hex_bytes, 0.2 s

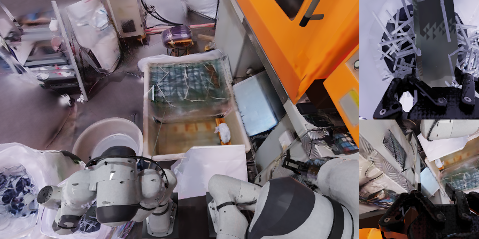R 338 556 187, 20 89 42, -91 1 41, 56. L -549 1109 165, 1 100 0, -46 1 -89, 77. Camera 1520, -2 83 55, 100 3 0

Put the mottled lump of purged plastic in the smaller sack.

80080080080080080058780D8008BE800800800941
